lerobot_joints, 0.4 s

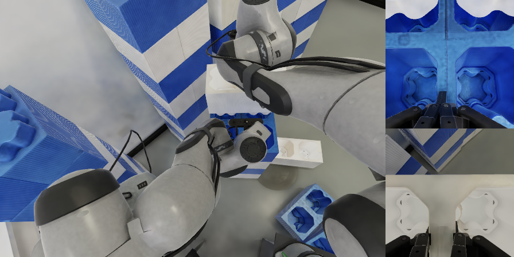R joints 29 15 5 -97 -5 118 21, 563 56 859, 13 2 -99, 25 -97 1, 28. L joints 49 -23 -97 -152 0 165 -66, 387 14 666, 41 11 -91, 25 -97 0, 0. Camera 69 -1 1468, 36 28 -89, 32 -93 -16
{"right_j1.pos": 29.5, "right_j2.pos": 14.6, "right_j3.pos": 5.3, "right_j4.pos": -97.0, "right_j5.pos": -5.2, "right_j6.pos": 118.4, "right_j7.pos": 21.1, "right_grip.pos": 32, "left_j1.pos": 49.3, "left_j2.pos": -22.6, "left_j3.pos": -97.3, "left_j4.pos": -151.7, "left_j5.pos": 0.1, "left_j6.pos": 165.1, "left_j7.pos": -66.3, "left_grip.pos": 0}

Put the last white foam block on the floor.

{"right_j1.pos": 29.4, "right_j2.pos": 13.4, "right_j3.pos": 5.3, "right_j4.pos": -97.8, "right_j5.pos": -3.9, "right_j6.pos": 118.3, "right_j7.pos": 19.8, "right_grip.pos": 0, "left_j1.pos": 50.4, "left_j2.pos": -22.7, "left_j3.pos": -98.4, "left_j4.pos": -151.3, "left_j5.pos": -0.2, "left_j6.pos": 165.2, "left_j7.pos": -66.8, "left_grip.pos": 0}
